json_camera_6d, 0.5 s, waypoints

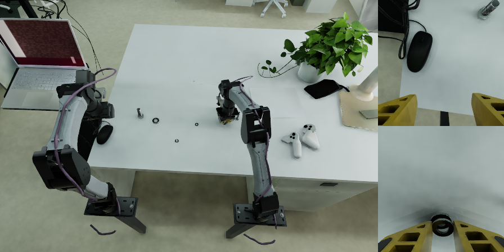R 194 -25 1116, 0 59 81, 98 -17 12, 18. L -361 -43 877, -5 25 97, 99 -9 7, 50. Camera 935, 1 -55 -83
{"right": {"position": [0.194, -0.025, 1.116], "rotation": [-0.214, -0.790, 0.575, 0.977, -0.174, 0.124], "gripper": 0.018}, "left": {"position": [-0.361, -0.043, 0.877], "rotation": [-0.106, -0.964, 0.243, 0.993, -0.090, 0.074], "gripper": 0.050}}

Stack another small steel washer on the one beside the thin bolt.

{"right": {"position": [0.193, -0.026, 1.118], "rotation": [-0.214, -0.792, 0.572, 0.977, -0.176, 0.121], "gripper": 0.013}, "left": {"position": [-0.361, -0.043, 0.876], "rotation": [-0.106, -0.964, 0.242, 0.993, -0.091, 0.074], "gripper": 0.051}}
